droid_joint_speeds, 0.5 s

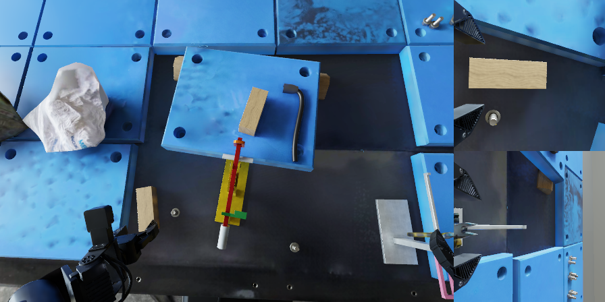R joints 35 -66 65 -70 -73 -76 -5, 122 -509 154, 85 1 -53, 1 -100 0, 71. L joints 38 63 -40 -116 72 -8 45, 97 302 53, 34 7 -94, 22 -98 0, 80. Camera 161 19 764, 24 4 -97, 4 -100 -4

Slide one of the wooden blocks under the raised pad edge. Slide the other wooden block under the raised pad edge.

[0.52, -0.51, -0.21, -0.79, 0.82, 0.02, -1.08, 0.22, 0.00, 0.00, 0.00, 0.00, 0.00, 0.00, 0.00, 0.22]
